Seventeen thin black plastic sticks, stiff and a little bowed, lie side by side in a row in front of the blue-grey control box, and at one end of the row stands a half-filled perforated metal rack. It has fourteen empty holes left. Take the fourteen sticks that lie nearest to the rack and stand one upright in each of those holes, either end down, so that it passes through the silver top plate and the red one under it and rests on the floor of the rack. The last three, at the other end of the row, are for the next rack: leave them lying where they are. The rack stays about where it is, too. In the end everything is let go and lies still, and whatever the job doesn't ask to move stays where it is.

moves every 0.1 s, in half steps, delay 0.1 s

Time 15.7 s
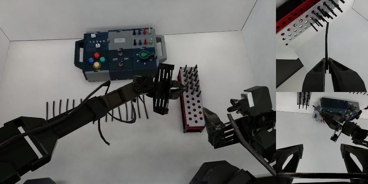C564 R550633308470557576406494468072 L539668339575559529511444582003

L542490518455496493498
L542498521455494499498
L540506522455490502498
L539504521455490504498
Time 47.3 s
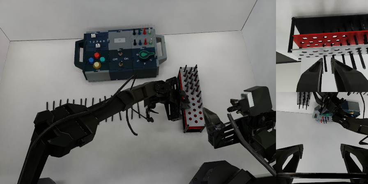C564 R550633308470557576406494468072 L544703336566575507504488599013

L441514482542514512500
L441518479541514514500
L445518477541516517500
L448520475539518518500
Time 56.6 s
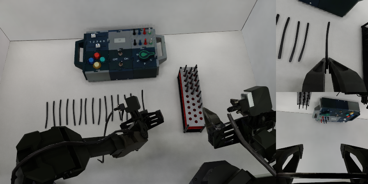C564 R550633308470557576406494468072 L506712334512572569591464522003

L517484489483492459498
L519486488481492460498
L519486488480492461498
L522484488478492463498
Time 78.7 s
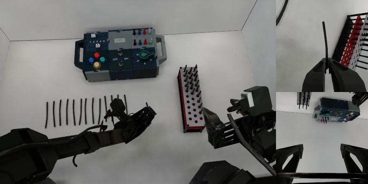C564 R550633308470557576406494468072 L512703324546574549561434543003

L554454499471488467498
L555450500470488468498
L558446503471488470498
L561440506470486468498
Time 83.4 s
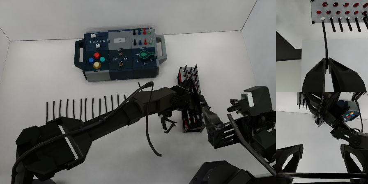C564 R550633308470557576406494468072 L557680325566574513491491599003

hold
hold
hold
hold
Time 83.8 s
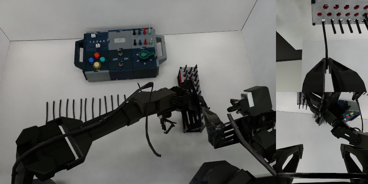C564 R550633308470557576406494468072 L557681325566574513491491599003

L501502501
L500510503
L500514503
L499518501
L500518500
L499512501
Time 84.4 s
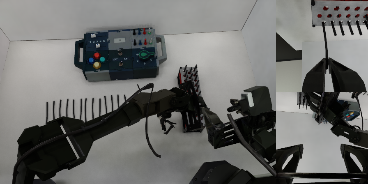C564 R550633308470557576406494468072 L557683325566574513491491599003

L499504501
L499504501
L499504501
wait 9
L500508503
L500520503
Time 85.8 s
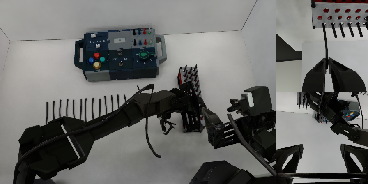C564 R550633308470557576406494468072 L557684325566574512491491599003

L500526503
L499528501
L499530501
L499532501
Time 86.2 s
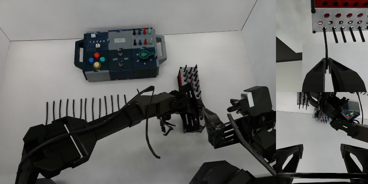C564 R550633308470557576406494468072 L557689325566574512491491599003

L500536503
L500536503
L499528501
L499522501
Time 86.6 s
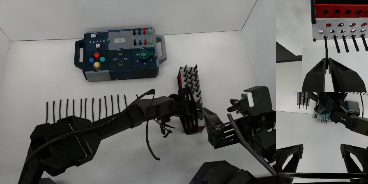C564 R550633308470557576406494468072 L557695325566574512491491599003

L499522501
L499520501
L496520501
L497514500
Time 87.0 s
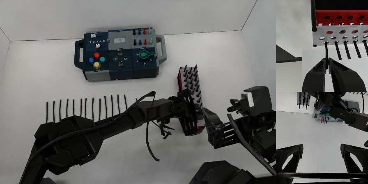C564 R550633308470557576406494468072 L557698325566574512491491599003

L499512501
L499516501
L499516501
L499510501
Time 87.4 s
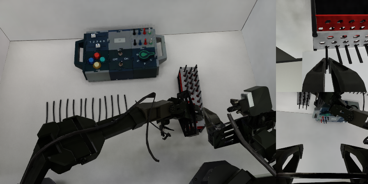C564 R550633308470557576406494468072 L557700325566574512491491599003

L497506500
hold
hold
hold
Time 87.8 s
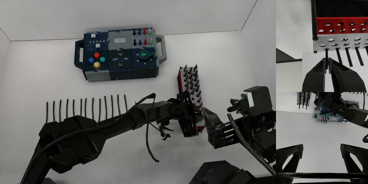C564 R550633308470557576406494468072 L557701325566574512491491599003

hold
L499498501501500499514
L499500501501500499507
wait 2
L491488503503500500505
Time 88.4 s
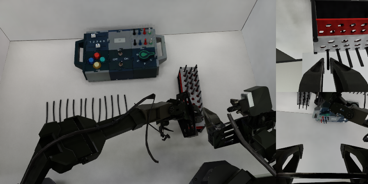C564 R550633308470557576406494468072 L557701325566574513491491599009

L482484501503500500505
L463478499513506502500
L448474503523512503500
L436488503531516509500
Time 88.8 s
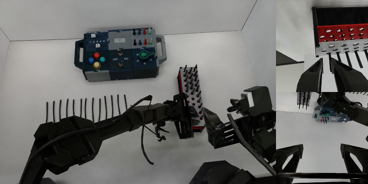C564 R550633308470557576406494468072 L551702324565575514496485599013

L432500501535518511500
L428512497536520515500
L425518497536520515500
L425520497535518516500
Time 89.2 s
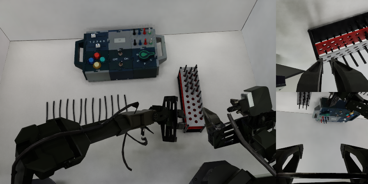C564 R550633308470557576406494468072 L539705322560577522513464592013

L424520498533516518500
L426520498533516521500
L428518500533516523500
L432518501532518525500
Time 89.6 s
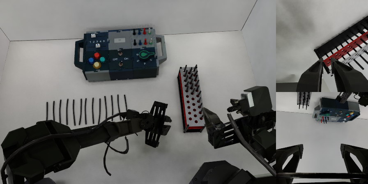C564 R550633308470557576406494468072 L526710322553579531528449581013

L436516500532520525500
L438514501533520526500
L439512503533522529500
L442510506532520531500
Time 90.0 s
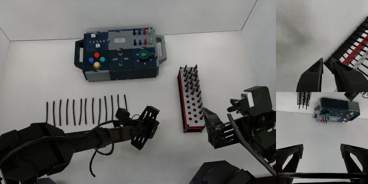C564 R550633308470557576406494468072 L515714322544580540547441566013

L445510506529518530500
L447508509528516529500
L447508509527516532500
L453504509526518533500
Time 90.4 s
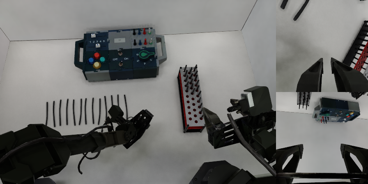C564 R550633308470557576406494468072 L505716324534580550565442549013

L457504507525518535500
L460502513525518535500
L461502515523516536500
L464500517525516537500
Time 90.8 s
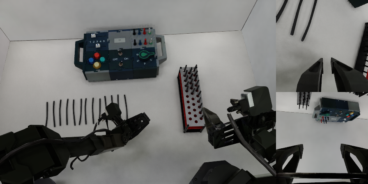C564 R550633308470557576406494468072 L498716327524577559580450533013

L466504516523516539500
L467510515519516540500
L467514515516514543500
L470518512514514544500
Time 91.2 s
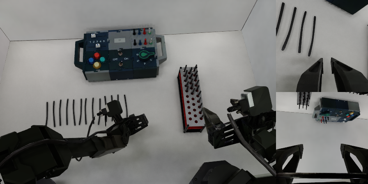C564 R550633308470557576406494468072 L492716330512574566593468519013

L476516515516514543500
L483522514513512540500
L487524512510510534500
L491524511508508528500
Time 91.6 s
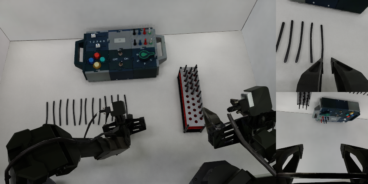C564 R550633308470557576406494468072 L488719333500570572599489510013

L498516507504506518500
L501516504503504511500
L504516504503504509500
L507520504504504507500
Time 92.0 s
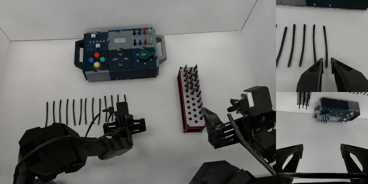C564 R550633308470557576406494468072 L486721334496568573600497509013

L506518506503504506500
L506514506501504504500
L506510503
L504506502
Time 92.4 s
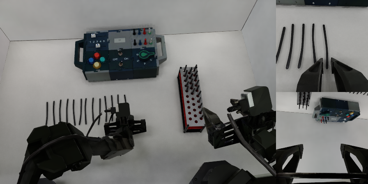C564 R550633308470557576406494468072 L487723334495568573600500507013

L506504500
L503504500
L504504502
L503504500
hold
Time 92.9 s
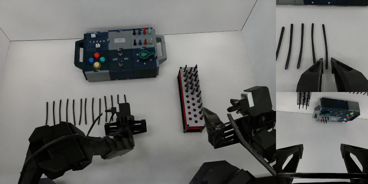C564 R550633308470557576406494468072 L487724335495568573600500506013

hold
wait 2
L500506500
L501512499
L501514499
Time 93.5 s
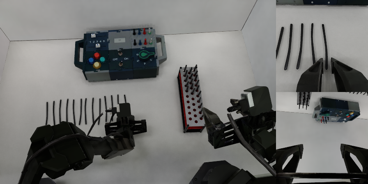C564 R550633308470557576406494468072 L487725335495568573600500506013

L501516499
L501516499
L501514499
L501506499
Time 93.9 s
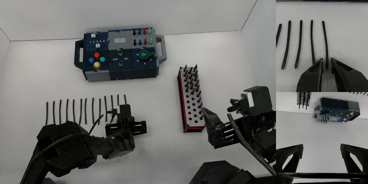C564 R550633308470557576406494468072 L487727335495567574600500506013

L500506497
L499506496
L497506497
L499506499
L499506496
L497506497
L497504497
L497504497
L497506497
L497506497
L497506497
hold
L497506497
L497504497
L497506497
L496506498
L497506497
L497504497499500501486
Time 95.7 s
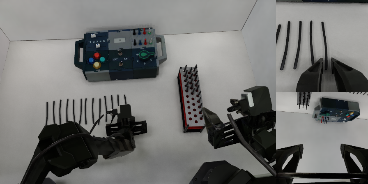C564 R550633308470557576406494468072 L488727335495567574600500506014

L497504497499500501486
L500504497
L500504497
L500504497
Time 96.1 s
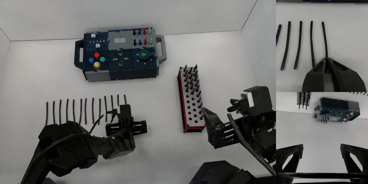C564 R550633308470557576406494468072 L487727335495567574600500507003

L502504496
L500496497
L500490497
L500478497
L501468499
L500470500
L501474501
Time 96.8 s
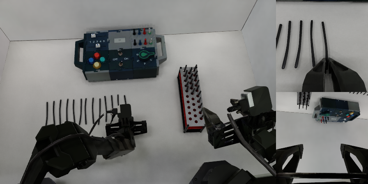C564 R550633308470557576406494468072 L487726334495568573600501506003

L499480501
L499484501
L499482501
L500482503
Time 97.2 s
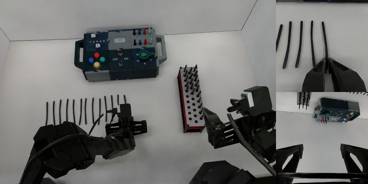C564 R550633308470557576406494468072 L487725334495568573600501507003

L499486501
L499492501
L500494500
hold
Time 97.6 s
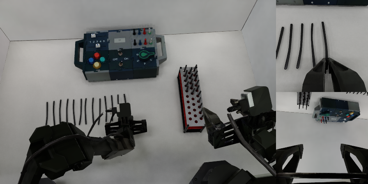C564 R550633308470557576406494468072 L487723335495568573600500506003

hold
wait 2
L503488500500498497498
L506474500499498493498
L514460500498496477498
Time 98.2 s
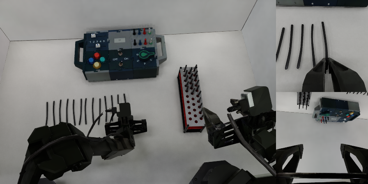C564 R550633308470557576406494468072 L488721335496568574600499507003

L523456501494492464498
L527458502491490456498
L524464505488490456498
L523472501487490457498
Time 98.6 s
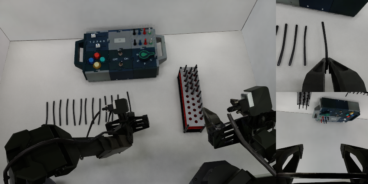C564 R550633308470557576406494468072 L493714334509570571596476512003

L523476498485490459498
L527478496484490457498
L526480495483490459498
L528478495480490461498
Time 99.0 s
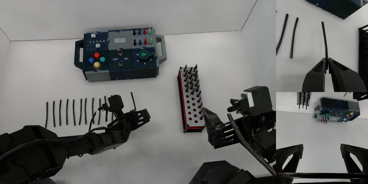C564 R550633308470557576406494468072 L498709333523572565585452522003

L530480497478490463498
L534476501478490463498
L537474504478490463498
L545468507477488461498
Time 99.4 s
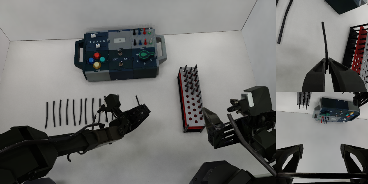C564 R550633308470557576406494468072 L503705331536574557570439536003

L548462510475488463498
L552460514477488464498
L552456517474488464498
L555456520473488465498
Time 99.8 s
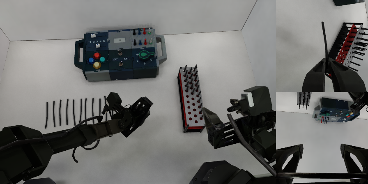C564 R550633308470557576406494468072 L511700331547574548553432551003

L555452520471486467498
L557448523470486468498
L560448523468486469498
L557450523468490475498
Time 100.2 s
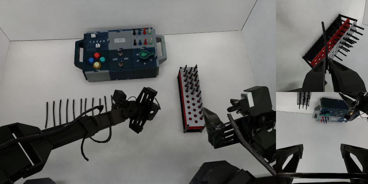C564 R550633308470557576406494468072 L520691332558571539532435569003

L556456524467488477498
L555458525464486479498
L557458526462486481498
L560456531462484483498
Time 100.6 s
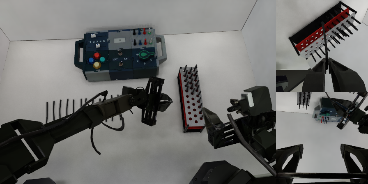C564 R550633308470557576406494468072 L530682335565570529518449584003

L563456534462484486498
L564464538463482491498
L558474538466482493498
L543484531475486497498
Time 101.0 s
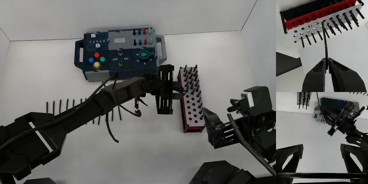C564 R550633308470557576406494468072 L541676339567571520504469595003

L539492526479488498498
L538498522480488499498
L533500521483490500498
L531498518486492500498
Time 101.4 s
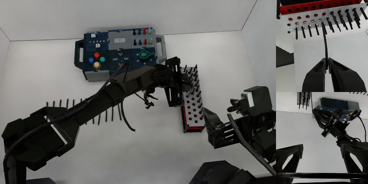C564 R550633308470557576406494468072 L546675343566573517496481598003

L527498513487492498498
L518498510493494498498
L515502507494496497498
L517506506496498498498
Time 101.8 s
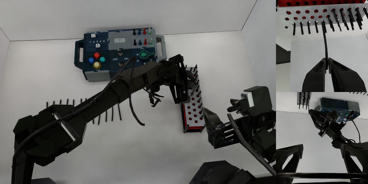C564 R550633308470557576406494468072 L548675344566574516493485599003

L520510506493496498498
L518510508493496498498
L514508506494498500498
L511502506
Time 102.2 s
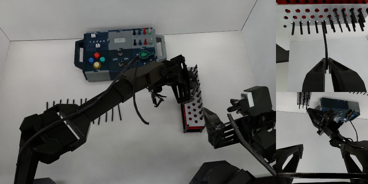C564 R550633308470557576406494468072 L550677345565574515491488599003

L508498503
L507498502
L507496504
L507500504
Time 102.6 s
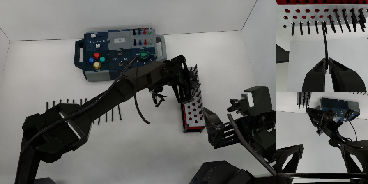C564 R550633308470557576406494468072 L551677345565574514491489599003

L504500502
hold
hold
hold
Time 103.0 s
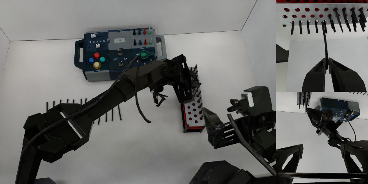C564 R550633308470557576406494468072 L551677345565574514491489599003

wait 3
L500508500
L500512500
L499516499501498499498
L497520497
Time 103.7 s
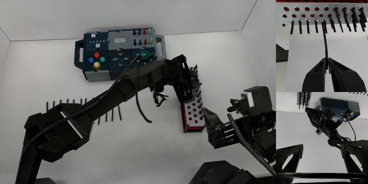C564 R550633308470557576406494468072 L552677346566574515490489599003

L497524494
L496524496
L494520494
L494516494
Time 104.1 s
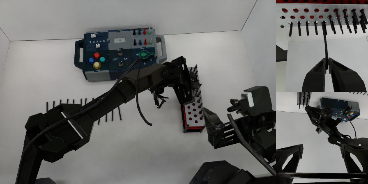C564 R550633308470557576406494468072 L552679345566573516489489599003

L496512496
L496510496
L496510496
L496510496
L497506497
